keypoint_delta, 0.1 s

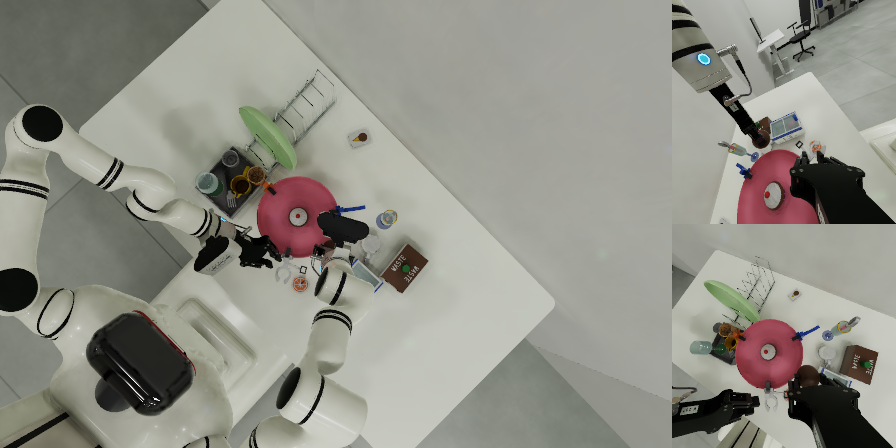R 7 1158 22, -4 98 21, 96 10 -26, 44. L -130 1181 4, 62 71 -35, -75 39 -54, 22. Camera 1354, 1 100 7, 100 -1 0

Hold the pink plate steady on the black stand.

R487486514508498503483497520 L482504510502506515494510512
